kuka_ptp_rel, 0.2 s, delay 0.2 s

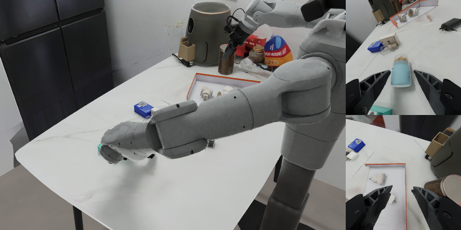R joints -52 -14 52 -96 69 59 12, 483 -376 166, 47 17 -87, 34 -94 0, 52. L joints 13 -39 29 -63 -43 -33 -36, 488 198 27, 23 -75 -62, -94 0 -35, 58. Camera -123 860 817, 48 -65 -59, -80 -59 0

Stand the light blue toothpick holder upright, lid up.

R: GRIP(53.4)
L: PTP_REL {A1 -6.09, A2 0.32, A3 1.99, A4 -8.44, A5 4.67, A6 16.41, A7 0.35}
L: GRIP(58.4)
